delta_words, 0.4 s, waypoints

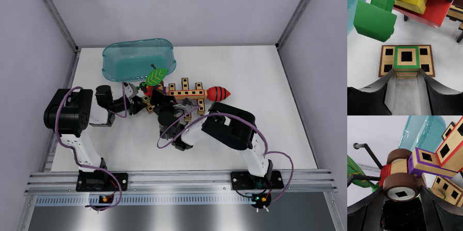R -72 736 497, -4 1 100, 36 93 1, 52. L -148 832 520, 83 26 50, 51 0 -86, 31. Camera 872, -1 88 48, 100 1 0

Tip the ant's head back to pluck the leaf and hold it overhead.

R right 8 up 3 cw 1 tipleft 11 close 13 L left 4 down 3 near 2 tipleft 1 close 14
